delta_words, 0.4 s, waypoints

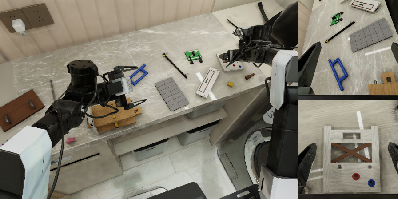R 364 635 616, -12 72 69, 99 0 17, 100. L -36 501 360, 82 33 47, 25 54 -81, 100. Camera 675, 0 85 52, 100 0 0

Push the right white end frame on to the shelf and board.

R left 4 down 27 away 16 tipaway 1 ccw 1 open 1 L up 1 tipaway 0 open 1
